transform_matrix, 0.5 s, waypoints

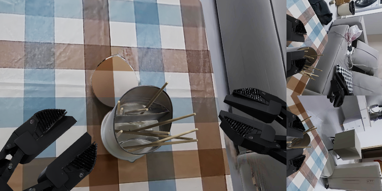R 397 -84 270, 48 82 -32, 82 -55 -18, 22. L 363 163 293, 60 -70 -39, -76 -65 0, 18. Camera 297 206 709, 25 -31 -92, -8 -95 30
right matrix: 0.319 0.817 0.480 0.397 0.172 -0.548 0.818 -0.084 0.932 -0.179 -0.315 0.270; gripper: 0.022
left matrix: 0.258 -0.757 0.601 0.363 -0.297 -0.654 -0.696 0.163 0.919 0.001 -0.393 0.293; gripper: 0.018

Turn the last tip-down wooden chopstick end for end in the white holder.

right matrix: 0.317 0.817 0.481 0.397 0.173 -0.549 0.818 -0.110 0.932 -0.176 -0.316 0.297
left matrix: 0.259 -0.756 0.601 0.363 -0.296 -0.654 -0.696 0.163 0.919 0.002 -0.393 0.293; gripper: 0.019
